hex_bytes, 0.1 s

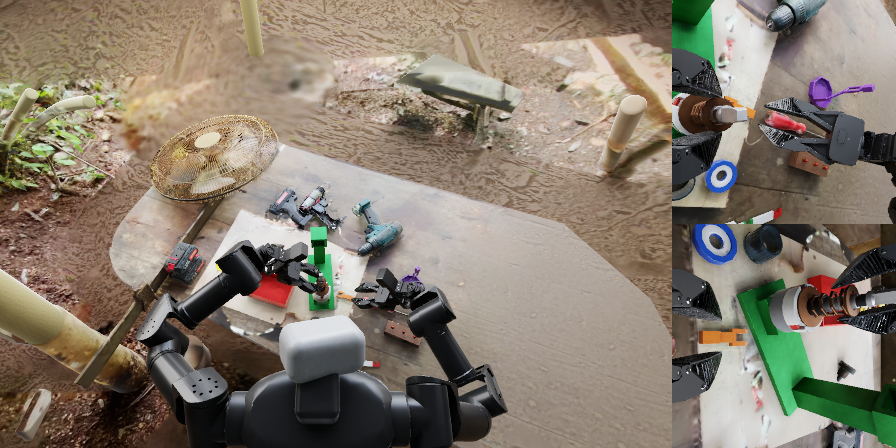R 95 1307 566, -71 64 29, 37 -1 93, 31. L -27 1223 572, 71 70 0, 0 0 -100, 33. Camera 1357, 2 83 55, 100 -2 0

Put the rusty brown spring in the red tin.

800800800800800800AB285A8057AD800800800FFF
